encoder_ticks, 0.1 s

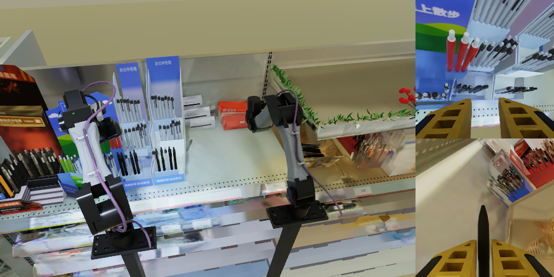R joints 5 134 74 50 75 57, 506 -424 245, 34 -94 -4, -65 -20 -74, 10. L joints 17 56 69 -65 26 -1, 245 308 414, 66 -26 -71, 2 -93 36, 22. Camera -507 117 1004, 74 -13 -66, -18 -98 0
2108,3573,2894,2621,2905,2691,10,2243,2684,2839,1306,2344,2033,22

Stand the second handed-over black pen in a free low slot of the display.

2122,3531,2858,2557,2853,2688,5,2172,2646,2810,1384,2395,1887,21
